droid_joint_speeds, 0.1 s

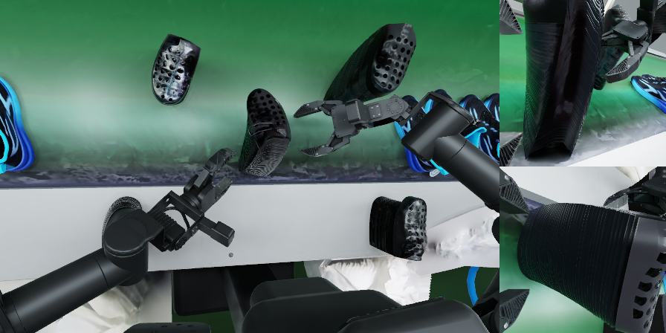R joints -46 -58 72 -104 -33 16 54, 336 -75 89, -22 72 -66, 97 14 -18, 90. L joints 3 78 -60 -136 -22 14 11, 258 92 105, 56 -69 -47, -67 -4 -74, 108. Camera 298 208 877, -7 -20 -98, 1 -98 19

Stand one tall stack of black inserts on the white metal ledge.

[0.00, 0.00, 0.00, 0.00, 0.00, 0.00, 0.00, 0.17, -0.01, -0.06, 0.10, 0.15, -0.01, -0.05, -0.01, 0.00]
